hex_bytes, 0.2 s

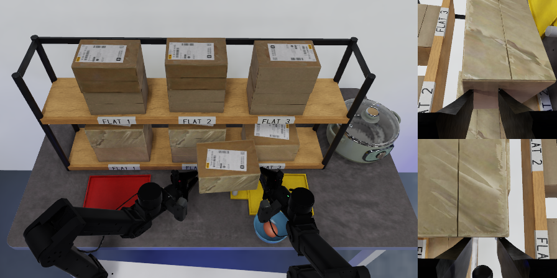R 189 901 561, -49 10 86, 0 -99 11, 28. L -24 905 546, 71 10 69, 0 99 -13, 28. Camera 1084, 2 79 61, 100 -2 0

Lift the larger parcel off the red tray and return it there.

6F48297297DF7AE7DAB218E97DD9208107E6803B12
